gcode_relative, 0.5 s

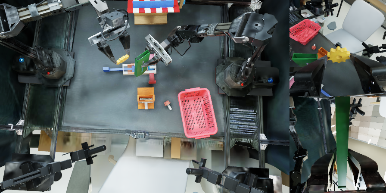R -17 10 212, -67 74 -5, -74 -67 1, 17. L -44 81 337, -77 -45 -45, -61 72 32, 51. Camera -311 -21 1048, 18 1 -98, 6 -100 0

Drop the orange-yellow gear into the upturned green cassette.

T1 G91 G1 X0.0 Y0.0 Z0.0 A0.0 B0.0 C0.0 S1.8
T2 G91 G1 X33.1 Y-54.2 Z-1.9 A-12.1 B-0.4 C3.0 S38.6
